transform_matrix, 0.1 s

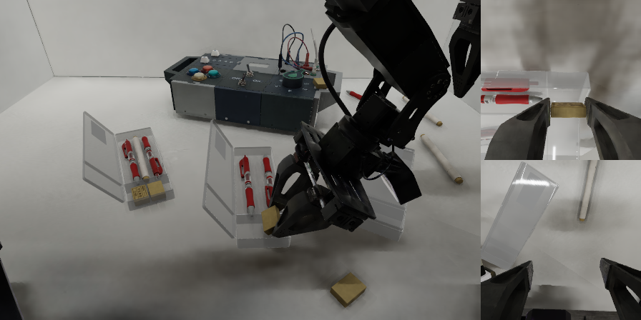R 248 -311 168, -1 0 -100, 4 -100 0, 68. L 149 -40 41, -2 51 -86, -100 -4 0, 32. Camera -104 13 312, 81 0 -59, -1 -100 0
right matrix: 0.999 0.039 -0.009 0.248 0.039 -0.999 0.002 -0.311 -0.009 -0.003 -1.000 0.168; gripper: 0.068
left matrix: 0.031 -0.999 -0.022 0.149 -0.857 -0.038 0.514 -0.040 -0.515 0.003 -0.857 0.041; gripper: 0.032

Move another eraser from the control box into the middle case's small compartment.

right matrix: 0.999 0.041 -0.010 0.248 0.041 -0.999 0.002 -0.311 -0.010 -0.002 -1.000 0.168
left matrix: 0.034 -0.999 -0.023 0.150 -0.856 -0.041 0.515 -0.040 -0.515 0.002 -0.857 0.038; gripper: 0.000
